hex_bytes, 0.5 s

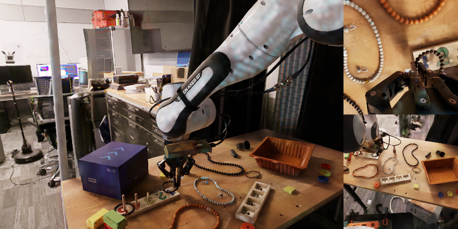R 5 422 699, 0 100 1, -95 0 -30, 6. Camera 466, -1 25 97, 100 3 0

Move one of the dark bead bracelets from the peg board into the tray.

7BC66744C800800800FFF
